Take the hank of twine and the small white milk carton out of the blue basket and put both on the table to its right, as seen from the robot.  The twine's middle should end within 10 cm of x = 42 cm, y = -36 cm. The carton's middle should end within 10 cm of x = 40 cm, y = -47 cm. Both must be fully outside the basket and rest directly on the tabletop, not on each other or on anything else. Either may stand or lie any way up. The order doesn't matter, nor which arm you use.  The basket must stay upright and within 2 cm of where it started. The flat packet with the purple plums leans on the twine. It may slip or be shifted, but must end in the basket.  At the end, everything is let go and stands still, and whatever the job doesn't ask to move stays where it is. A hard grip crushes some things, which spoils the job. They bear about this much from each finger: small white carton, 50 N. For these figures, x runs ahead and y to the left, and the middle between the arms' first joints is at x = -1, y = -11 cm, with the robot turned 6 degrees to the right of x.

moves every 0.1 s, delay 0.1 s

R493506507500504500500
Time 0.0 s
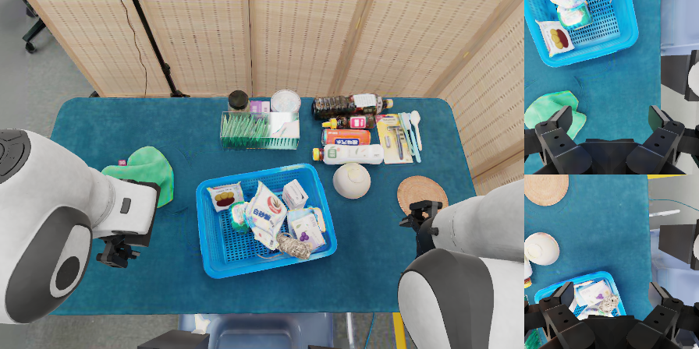C568 R569640267498600503487503401085e558558147 L443643276502600500493500400085e433558158

R487513514500509500500
R478521523499514500493
R472529529499517500493
R470532531498518501500
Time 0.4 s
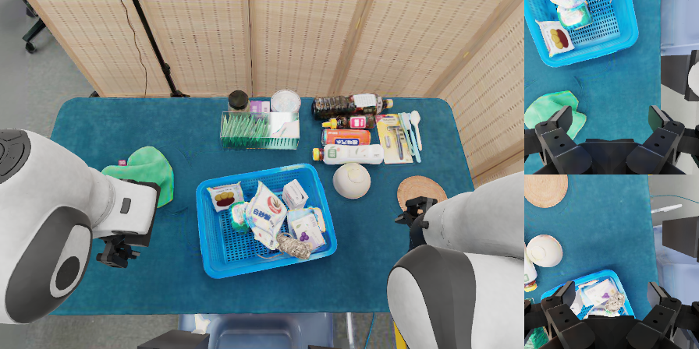C568 R565643271499600504477504403078e557556151 L443643276502600500493500400085e433558158

R470533532498519501500
R470533534497520501500
R471530534498520501500
R471530535498520501492
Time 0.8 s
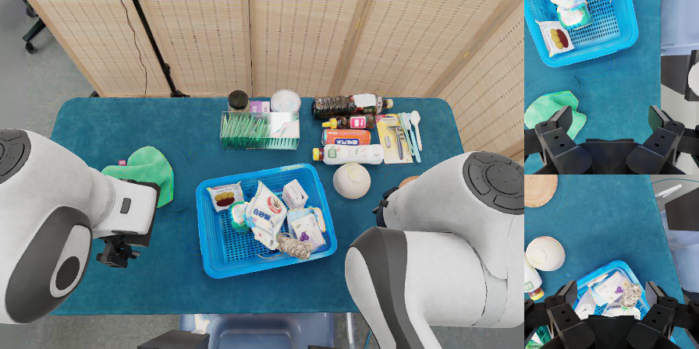C568 R557651279500600503460503408078e556553162 L443643276502600500493500400085e433558158

R471531536498520501492
R471531535498520501495
R471531536498520502496
R470532536498521502500
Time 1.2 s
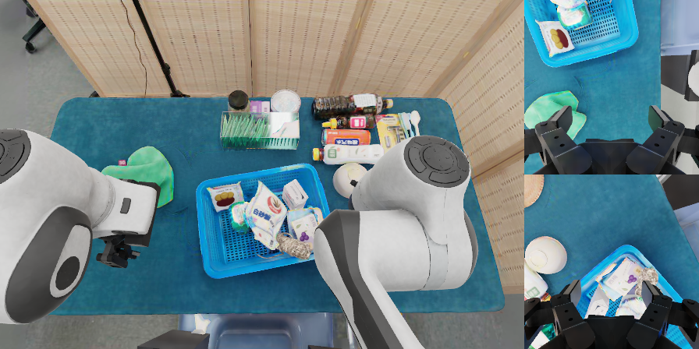C568 R548659287501600503443503418070e556550176 L443643277502600500493500400085e433558158

R471531536498520502500
R471532536498520501496
R473530535498519501500
R477528532498517500500
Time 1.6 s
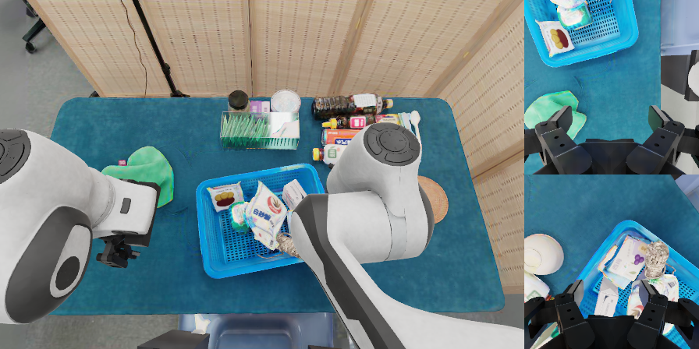C568 R539668296500600501427501432062e556550190 L443643277502600500493500400085e433558158

R481525528499514500500
R488518521499509500500
R490515518499508500500
R492513516500507499500
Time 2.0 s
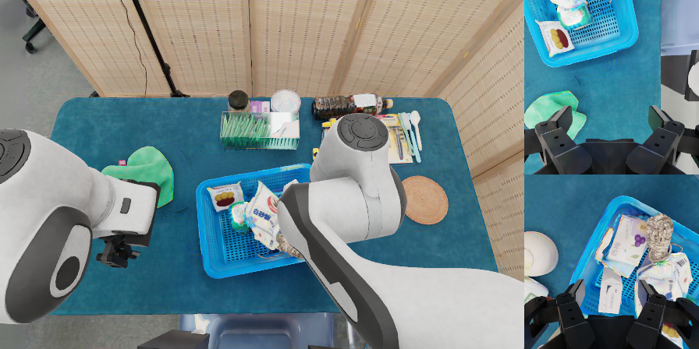C568 R535672301499600500421499439062e556551199 L443643277502600500493500400085e433558158

R492512515500506499500
R492512514500505499500
R492511512500505499500
R492511512500505499500
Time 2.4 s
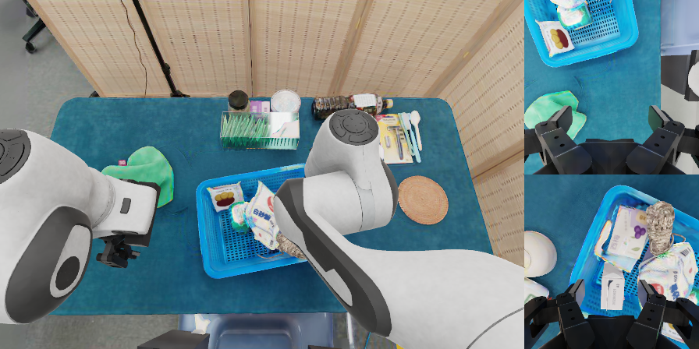C568 R533674304500600500417500444062e557552203 L443643277502600500493500400085e433558158

R492511511500505499500
R492511511500504499500
R493509509
R495508508
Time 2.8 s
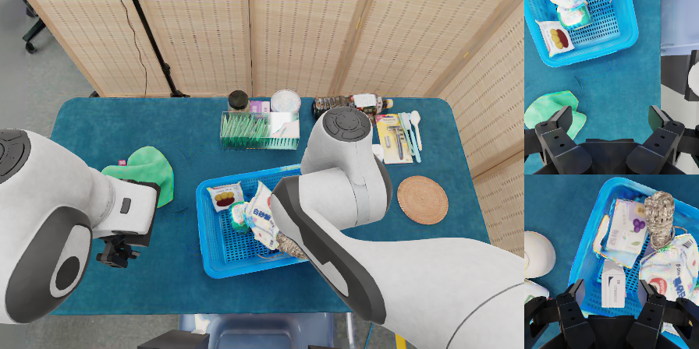C568 R532675305500600500415500447062e557553206 L443643277502600500493500400085e433558158

R496506506
R497505505
R497505504
R497505504
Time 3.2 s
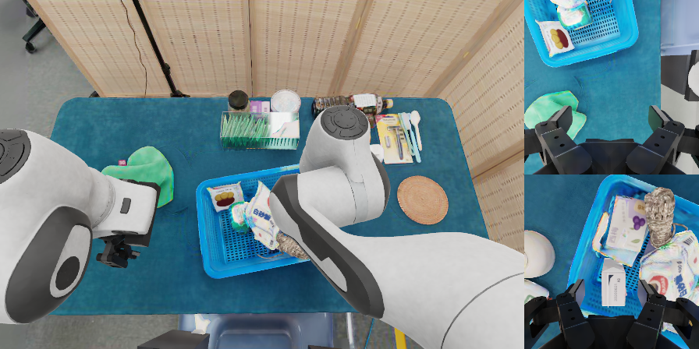C568 R531676306500600500415500448062e557553207 L443643277502600500493500400085e433558158

R497505504
R497505504
R497505504
R497504503
R498503502
R499502501
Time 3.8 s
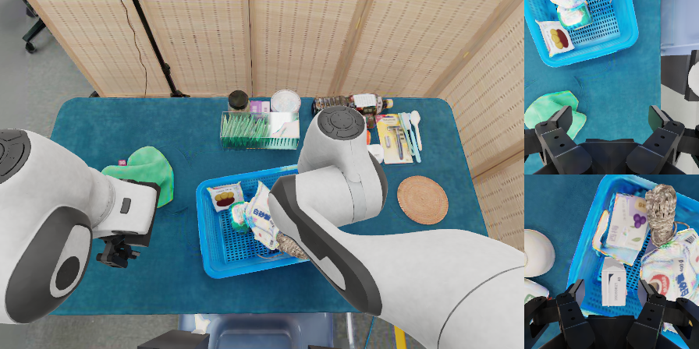C568 R531677307500600500415500448062e557553208 L443643277502600500493500400085e433558158

hold
hold
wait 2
R497507505
R493515509
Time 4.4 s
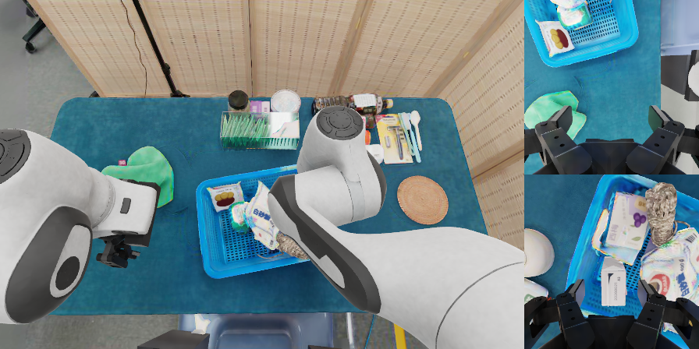C568 R531677307501600500415501448062e557554210 L443643277502600500493500400085e433558158

R489528514500499501495
R488536516499499501495
R490534515
R493532512
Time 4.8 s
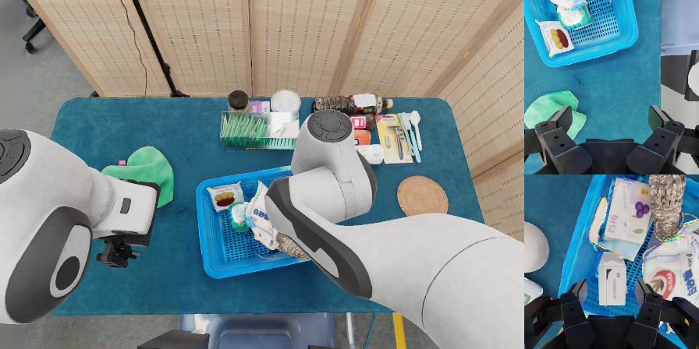C568 R527686311500600500415500447056e558557217 L443643277502600500493500400085e433558158

R496528509
R499523507
R501518505
R502515504
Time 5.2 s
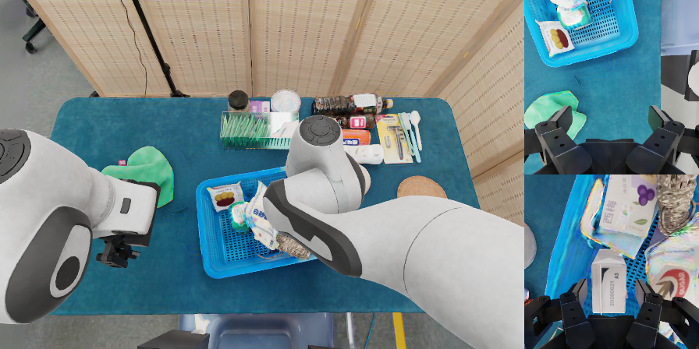C568 R526693312500600499415499447056e558560223 L443643277502600500493500400085e433558158

R502512504
R503510503
R503510503
R503510503
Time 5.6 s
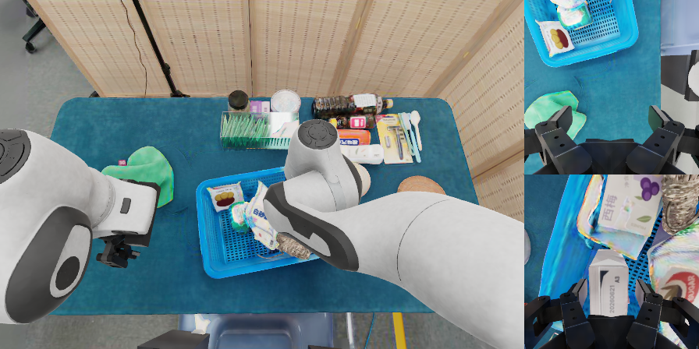C568 R526696312500600499415499447056e558561226 L443643277502600500493500400085e433558158

R503510502
R503507502
R503505501
R502503501
